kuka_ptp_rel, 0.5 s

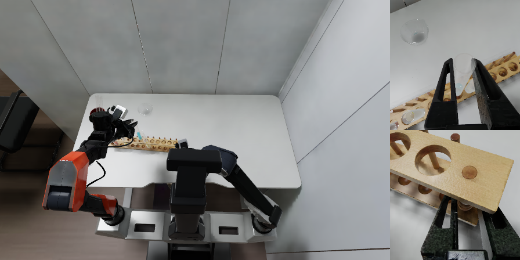R joints 56 137 -53 -55 -33 18, 331 58 44, 80 33 -50, 37 -93 -1, 16. L joints -2 79 -39 -12 -22 12, 342 255 255, 78 -38 -50, -44 -90 0, 17. Camera -153 -19 1041, 51 1 -86, 4 -100 2

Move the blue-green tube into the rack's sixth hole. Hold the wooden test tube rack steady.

R: GRIP(5.4)
L: PTP_REL {A1 1.91, A2 2.10, A3 8.23, A4 -10.56, A5 -2.67, A6 -0.35}
L: GRIP(3.2)
